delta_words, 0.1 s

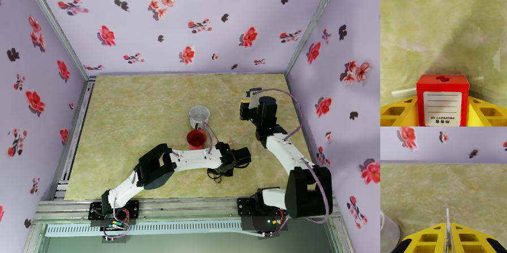R 232 763 562, -22 43 88, 98 10 20, 3. L 124 931 324, 2 98 20, 99 1 -15, 38. Camera 947, 0 86 51, 100 0 0

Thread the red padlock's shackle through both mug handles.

R right 0 tipaway 0 close 3 L left 1 up 46 away 12 tipaway 2 cw 5 tipright 4 close 38
